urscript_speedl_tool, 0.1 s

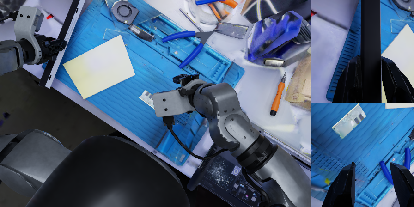R 52 658 137, -33 89 32, -21 -39 90, 41. L -234 683 259, 41 77 49, 91 -31 -28, 22. Camera 752, 0 99 16, 100 0 0

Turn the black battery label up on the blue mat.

speedl(in_tool([-0.006, 0.009, -0.005, 0.03, -0.02, -0.21]), a=5) # right
rq_move(128) # right
speedl(in_tool([-0.016, 0.087, 0.033, -0.35, -0.10, -0.03]), a=5) # left
rq_move(255) # left
